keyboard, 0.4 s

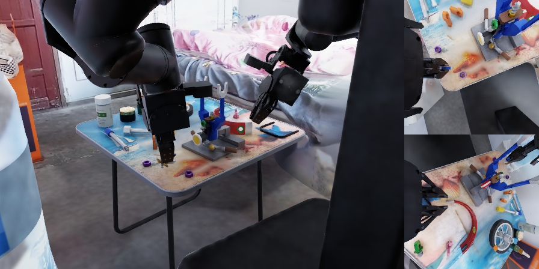R 169 406 1051, -48 87 -9, -17 1 99, 19. L -88 408 795, 10 99 4, 32 1 -95, 8. Camera 461, 0 40 92, 100 0 0

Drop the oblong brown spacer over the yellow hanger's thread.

R> a17 r15 w12 k3 e13 l3 L> x8
